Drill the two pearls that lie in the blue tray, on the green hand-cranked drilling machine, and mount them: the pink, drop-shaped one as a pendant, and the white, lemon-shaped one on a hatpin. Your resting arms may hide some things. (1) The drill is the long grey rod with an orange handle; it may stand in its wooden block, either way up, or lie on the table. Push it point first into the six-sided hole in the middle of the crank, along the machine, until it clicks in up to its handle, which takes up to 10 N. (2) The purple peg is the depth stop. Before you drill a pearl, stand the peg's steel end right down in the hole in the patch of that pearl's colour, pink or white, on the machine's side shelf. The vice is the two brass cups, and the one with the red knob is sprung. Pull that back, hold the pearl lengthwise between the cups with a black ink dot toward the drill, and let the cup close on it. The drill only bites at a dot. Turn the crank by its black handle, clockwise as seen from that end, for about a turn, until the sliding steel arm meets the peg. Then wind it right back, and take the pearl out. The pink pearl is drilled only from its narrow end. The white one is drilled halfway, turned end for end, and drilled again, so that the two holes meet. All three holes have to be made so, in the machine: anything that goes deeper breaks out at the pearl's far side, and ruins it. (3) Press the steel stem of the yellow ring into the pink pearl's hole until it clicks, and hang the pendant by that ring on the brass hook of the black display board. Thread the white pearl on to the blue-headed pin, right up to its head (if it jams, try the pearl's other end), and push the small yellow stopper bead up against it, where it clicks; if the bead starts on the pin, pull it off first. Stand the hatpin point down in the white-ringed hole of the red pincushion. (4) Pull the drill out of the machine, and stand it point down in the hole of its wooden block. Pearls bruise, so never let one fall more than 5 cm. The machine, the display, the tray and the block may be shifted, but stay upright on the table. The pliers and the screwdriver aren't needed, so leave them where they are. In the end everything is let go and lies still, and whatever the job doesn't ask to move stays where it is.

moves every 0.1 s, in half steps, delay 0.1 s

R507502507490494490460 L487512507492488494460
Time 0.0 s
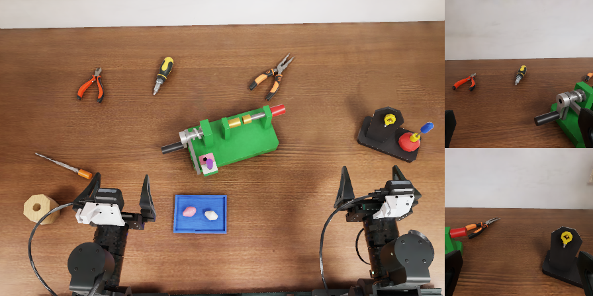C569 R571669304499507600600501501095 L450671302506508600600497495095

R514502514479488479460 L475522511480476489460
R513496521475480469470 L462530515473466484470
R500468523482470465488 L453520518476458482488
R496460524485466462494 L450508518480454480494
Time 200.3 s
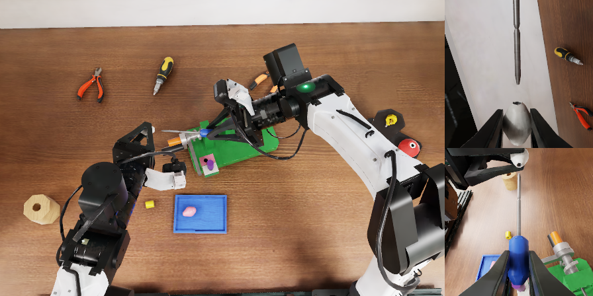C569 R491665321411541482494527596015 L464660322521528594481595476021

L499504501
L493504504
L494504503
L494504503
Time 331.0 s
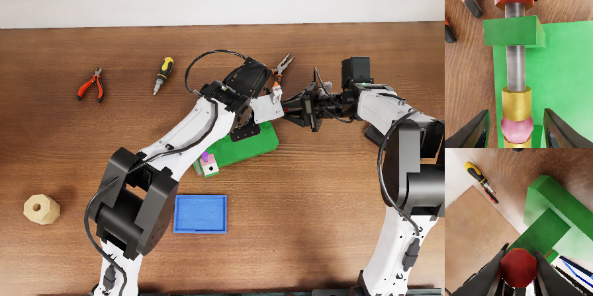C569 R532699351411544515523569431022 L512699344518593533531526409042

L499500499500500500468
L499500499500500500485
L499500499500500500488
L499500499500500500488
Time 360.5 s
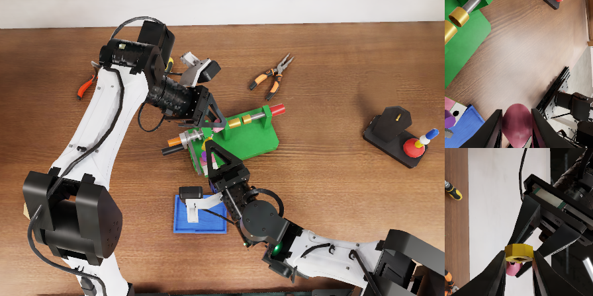C569 R491661313453498588504400499021 L499665326573568491563429468022

L500492500
hold
hold
hold
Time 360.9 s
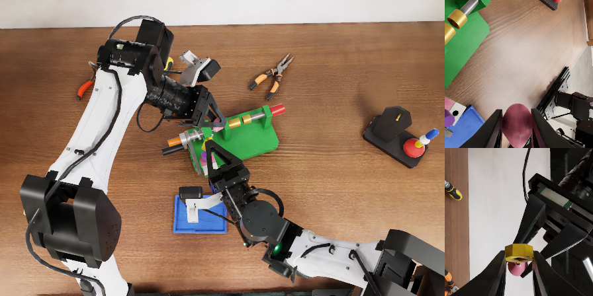C569 R491661313453498588504400499021 L499664325573568492562429467022

L499500499
L499500496
L497500494
L497500492
L496500490
L496502490
L497502492
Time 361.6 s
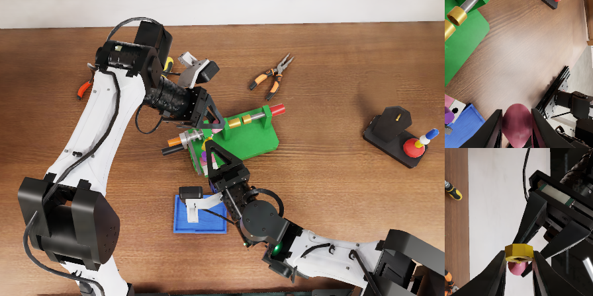C569 R491661313453498588504400499021 L498664324573568492562429467022

L497502492
L496502490
L494500489
L497500492
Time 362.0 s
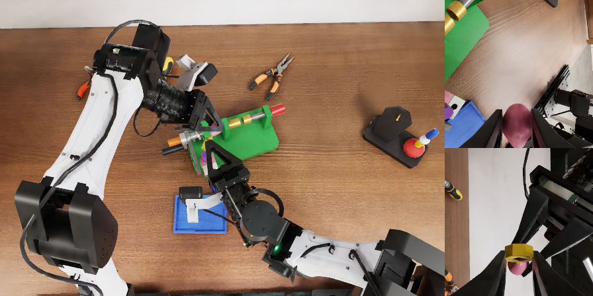C569 R491661313453498588503400499021 L498664323573568491562429468022

L500502497
L500502500
hold
L499502496
L497504492499500501490
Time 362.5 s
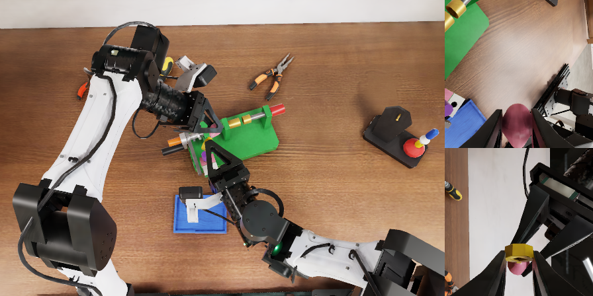C569 R491661313453497588504400499021 L497663322573568491562429467022

R507500504500502500490 L496504487
R514500509500508500490 L497504486496502501490
R518500513500510500490 L497506486494502503490
R524498516500514500490 L497506486494502503490
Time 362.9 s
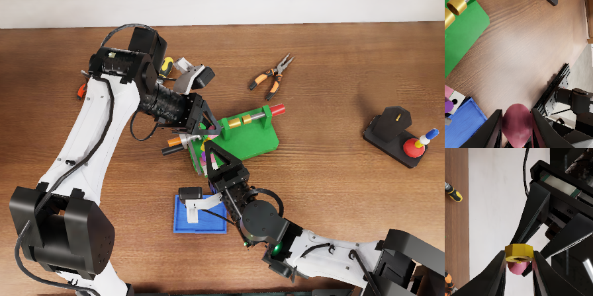C569 R491661313452497588504400499021 L496663321573568492562429467022

R524498516500514500490 L497506486494500503490
R528498520500516500490 L496506482493500504490
R535498524500520500490 L493508479491500506490
R537498526499520501490 L496508479491502506490
